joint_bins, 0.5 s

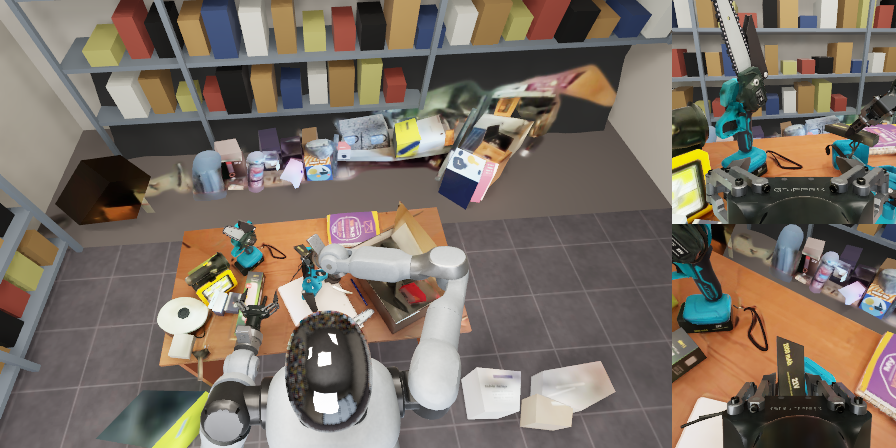R joints 11 67 -71 92 105 -29 40, 584 68 134, 54 34 -77, 58 -81 5, 35. L joints 108 -74 -35 -129 -16 14 -2, 428 227 177, 96 -12 -25, -13 -99 0, 102. Camera -140 -8 1393, 56 -3 -83, -8 -100 -1

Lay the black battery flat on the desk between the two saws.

123 167 117 92 128 138 121 0 128 128 128 128 128 128 128 255
